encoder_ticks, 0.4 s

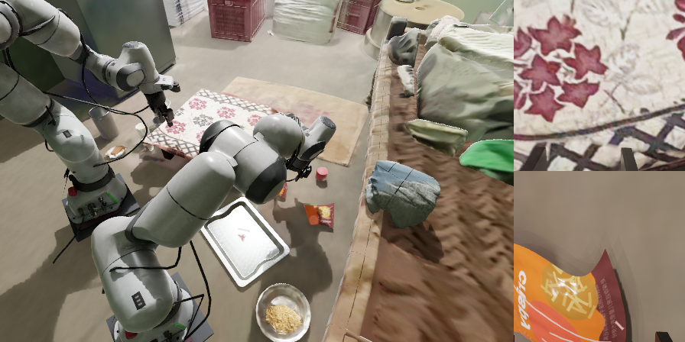R joints -1 56 16 -80 5 124 -40, 654 -80 81, -22 26 -94, 67 -66 -34, 88. L joints 7 -19 15 -164 3 148 4, 348 397 237, 8 -4 -100, 24 -97 5, 51. Camera 73 -608 1008, 41 52 -75, 79 -62 0
2034,2682,2231,1143,2104,3455,1598,88,2128,1832,2223,187,2085,3734,2096,51

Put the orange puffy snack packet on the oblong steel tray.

2043,2686,2225,1163,2076,3422,1607,88,2278,1800,2360,181,2169,3722,2247,51
